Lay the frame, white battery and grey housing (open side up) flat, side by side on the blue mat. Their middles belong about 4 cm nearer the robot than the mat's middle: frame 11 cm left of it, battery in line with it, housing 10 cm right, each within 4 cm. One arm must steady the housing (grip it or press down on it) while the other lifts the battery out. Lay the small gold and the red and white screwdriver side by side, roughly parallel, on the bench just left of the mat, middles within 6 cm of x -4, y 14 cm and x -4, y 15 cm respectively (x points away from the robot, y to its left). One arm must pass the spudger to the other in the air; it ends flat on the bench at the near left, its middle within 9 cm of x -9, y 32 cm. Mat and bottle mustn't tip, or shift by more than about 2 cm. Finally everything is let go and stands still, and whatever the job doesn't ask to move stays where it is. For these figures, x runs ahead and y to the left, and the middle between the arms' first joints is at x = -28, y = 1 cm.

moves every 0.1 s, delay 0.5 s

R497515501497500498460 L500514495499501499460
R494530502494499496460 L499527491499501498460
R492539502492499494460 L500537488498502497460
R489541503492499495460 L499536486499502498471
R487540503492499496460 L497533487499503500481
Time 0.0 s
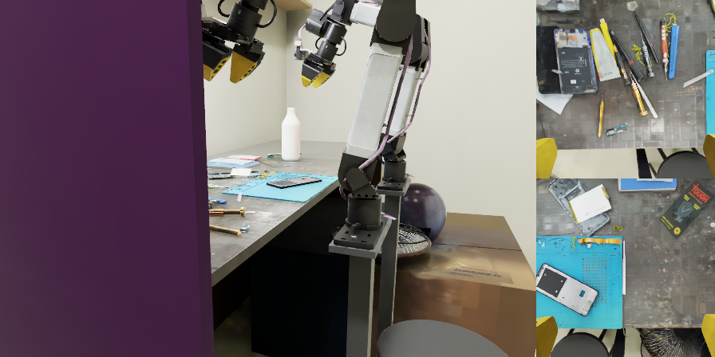C512 R535490573459589519541500591095 L478490449458589519542501591094

R487538502492499497473 L497531488500504501500
R486538502492499497490 L496531489500504501500
R486539502491499496500 L496532488500504501500
R487539502491499496500 L496532489500505501500
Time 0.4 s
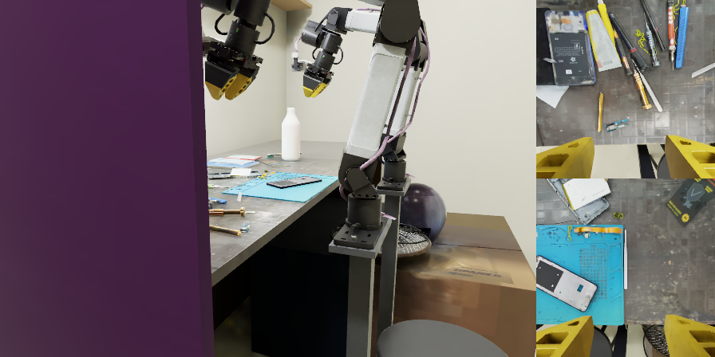C512 R534502574466593512542503591027 L478502445465592516542500591031

R487541501491499496500 L497533488500505500500
R488541501491499496500 L496533489500505500500
R488540501491499496500 L496533489500504500500
R488541501490499496500 L496536489499504499500
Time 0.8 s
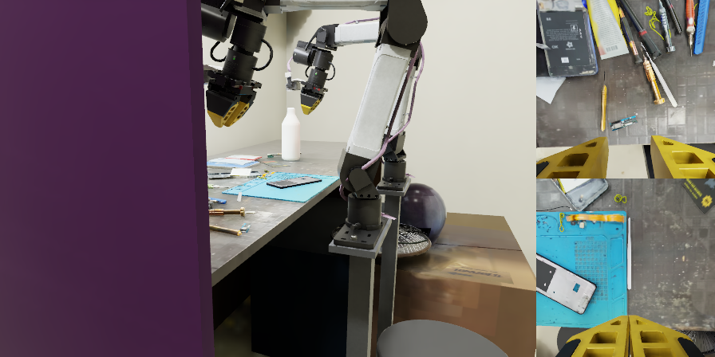C512 R531513574472596505541507591000 L478513441468594515543500590027

R489541500490499496500 L496538488499504498500
R490539499490499496500 L496537488500504498500
R493527498493499498500 L496526492500503499500
R494522498493499498500 L496521494500503500500
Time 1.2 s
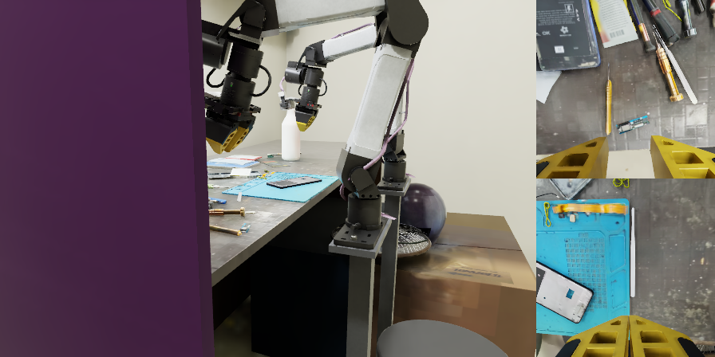C512 R528527575479598497542512590000 L478525437471595514545501589027

R496518497494499498500 L496517495500503501500
R496519497493499498500 L499519494501503499500
R497517497494498498500 L501518494
R497513497494499499500 L501515496
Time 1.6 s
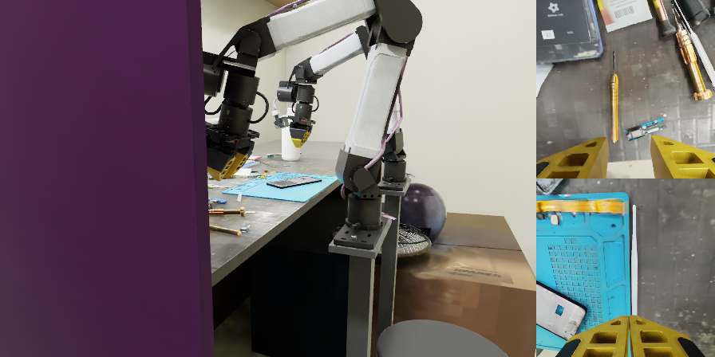C512 R525541576485598489542517589000 L478537433475596512547501588027

R498511497495499499500 L501512498501502499500
R499509497495499499500 L502511499
R499509496495499498500 L502511498
R499509496495499498500 L503512498501501497500
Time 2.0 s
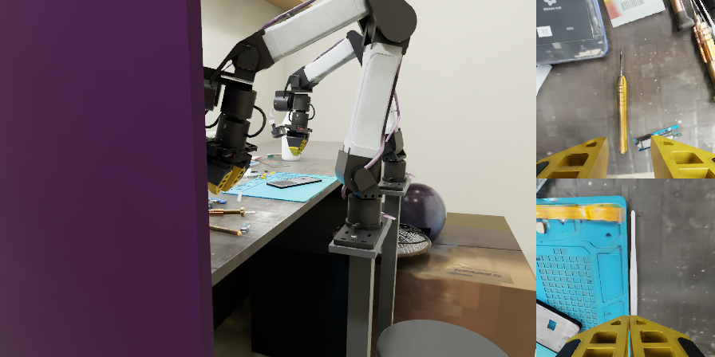C512 R523548577488598485543519588000 L477543430475596512549502587027

R499508496495499498500 L504511498501501497500
R499505497496499499500 L504509499501501497500
R499501497496499500500 L505506499
R498499497497499501500 L505505499
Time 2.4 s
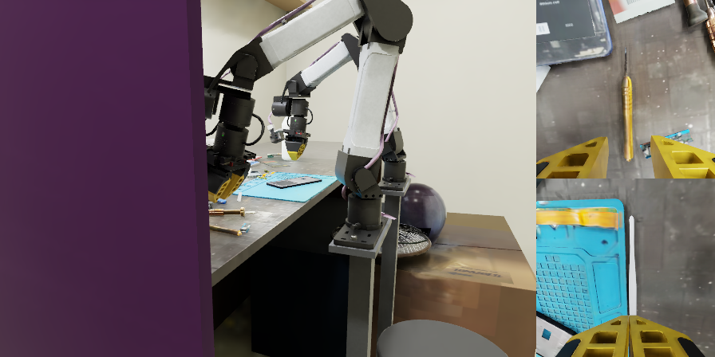C512 R523551577489598483543520588000 L476546430475596512550503587027

R499498497497499500500 L505504499
R499499497497499500500 L505504499
R500499497497499500500 L506504500502500497500
R500498497497499500500 L505504500
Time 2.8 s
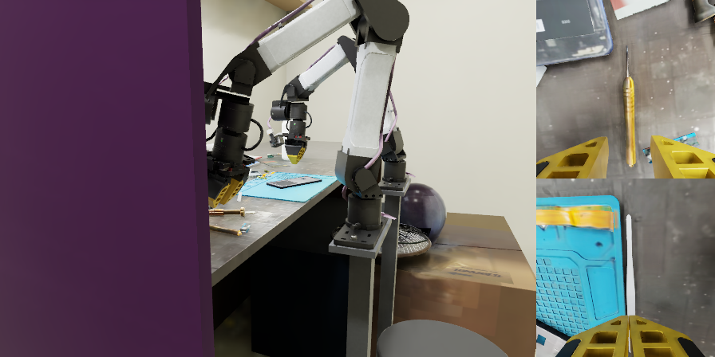C512 R523554577491598481543521588000 L476548429476596511550502586027

R501498497 L505503501
R501498498 L504502502
R502500498 L504501502
R502500499 L503500501
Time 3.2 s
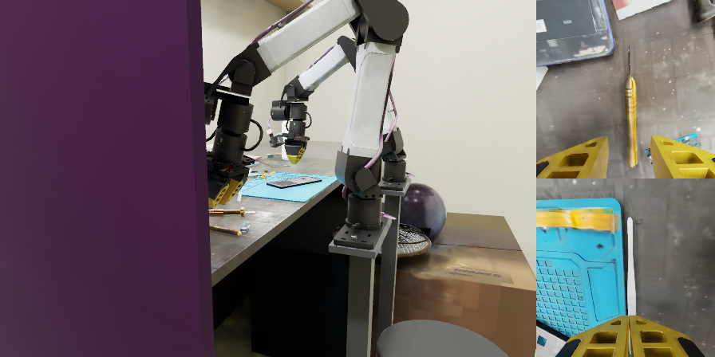C512 R522554577490598481543522588000 L476548429476596511550502586027

hold
hold
hold
hold
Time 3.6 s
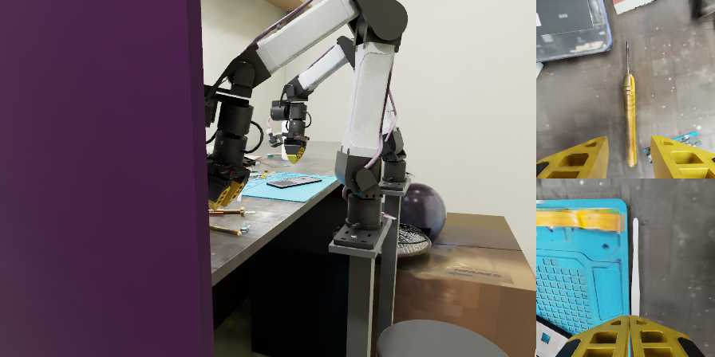C512 R522553576490597479542524588000 L477549429477597513550500586027

hold
R500504500 L499515500
R500508500 L498530499500499501500
R501512499 L497542499
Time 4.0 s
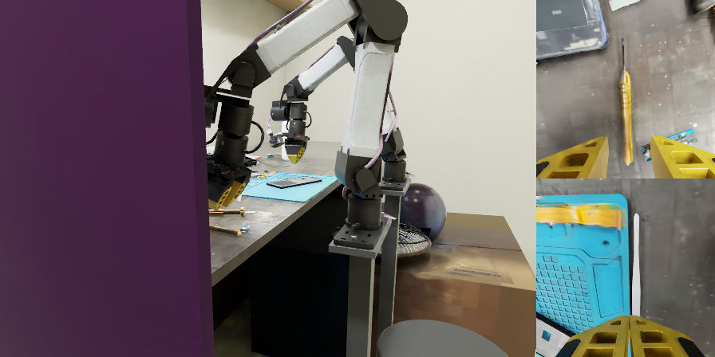C512 R523553576490597478542524588000 L477549429478597513551499586027

R501512499 L492530498499499503500
R502516499 L486512498499499506500
R501519499 L486501498499499507500
R501520499 L488499499499499505500
R501519500 L492500499499499503500
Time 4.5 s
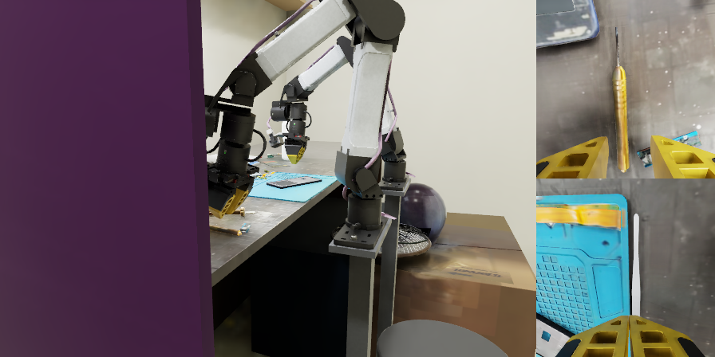C512 R522554576490597478542524588000 L481558429483598514550497586027

R500515500 L493499499
R500513500 L494499499
R500511500 L495499499
R501511499 L496499499
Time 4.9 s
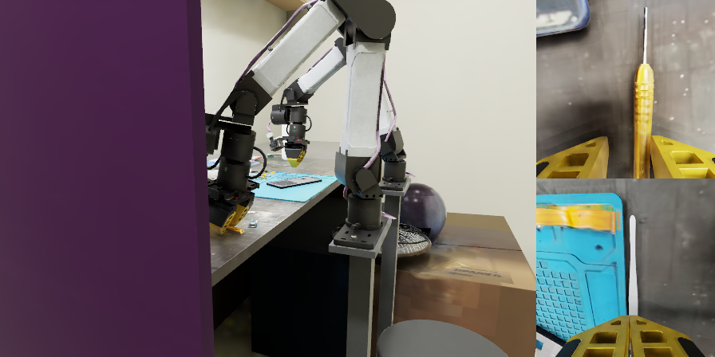C512 R523558576491597478542524587000 L479561429480597513550499586027

R501509499 L497500500
R502507499
R503507501
R505507503
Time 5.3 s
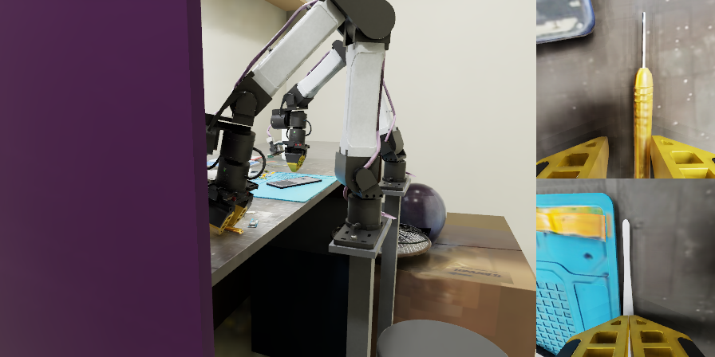C512 R523561576490597478542524588000 L478561429478597513550499587027

R506507506
R507507508
R507506509
R507505511
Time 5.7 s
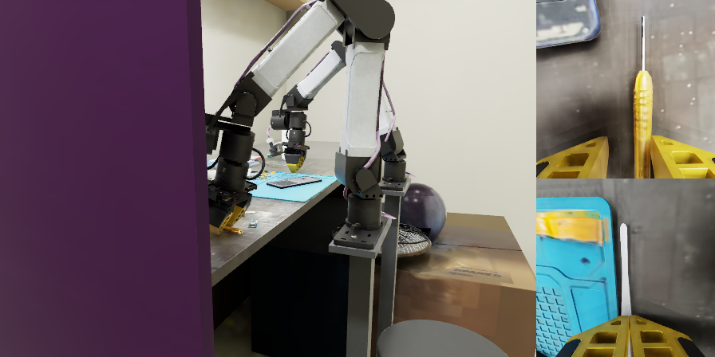C512 R522561576490597478542524588000 L477561429478597513549500587027

R507505511
R507505511
R506502507
R504498505502499498500
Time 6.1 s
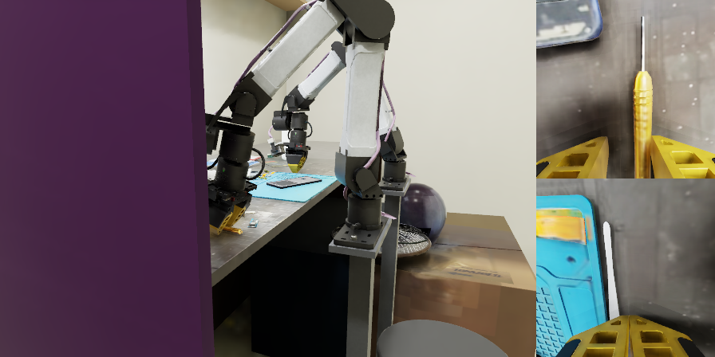C512 R524562578489597477543525587000 L477561428478597513549500587027

R504492503502499498500
R503487502
R500482503505500496500
R497479503507500495500
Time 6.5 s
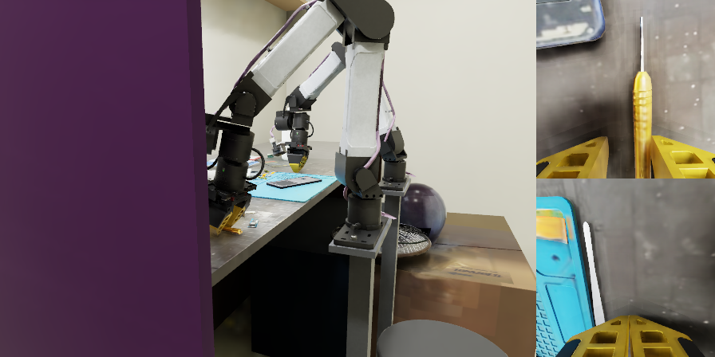C512 R525562581488597477542526587000 L477561428478597512549500587027

R496479503509500496500
R495482501510500495500
R496484500511501495500
R495484503512501495500
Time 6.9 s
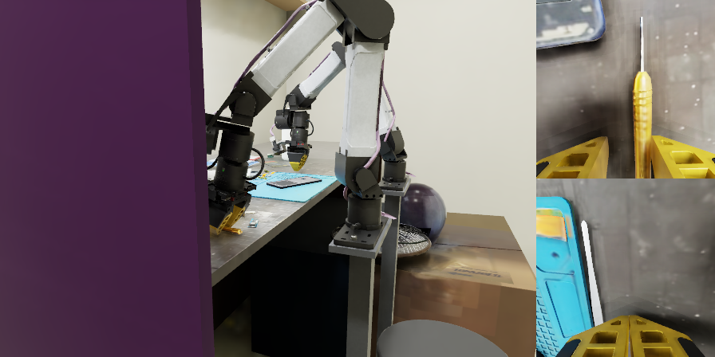C512 R525560582490597477542525587000 L477561428478597512549500587027

R494484505512502496500
R494484506513502496500
R493486505513502496500
R494489504512502497500
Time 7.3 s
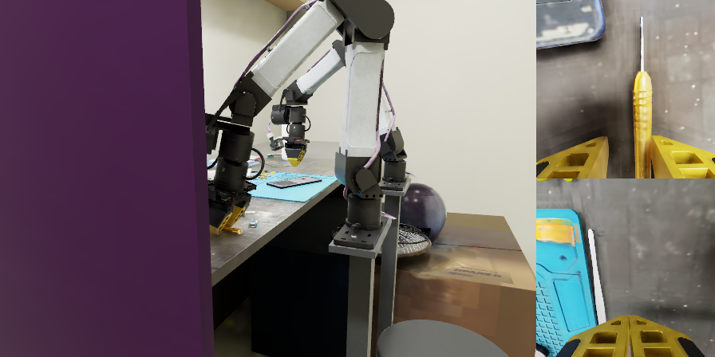C512 R523556582495598483542517589000 L477561428478597512549500587027

R497490504509502498500
R499492504506502499500
R499492504505502500500
R499492503504501500500
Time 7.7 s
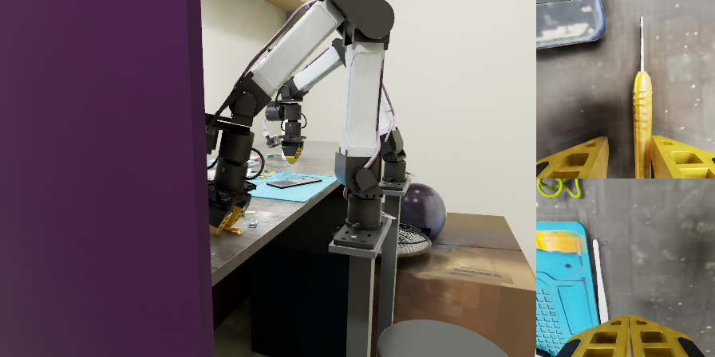C512 R521555583499600491542509590000 L477561428478597512549500587027

R499493502504501500500
R499493502504501500500
R499494501503501501500
R498494500
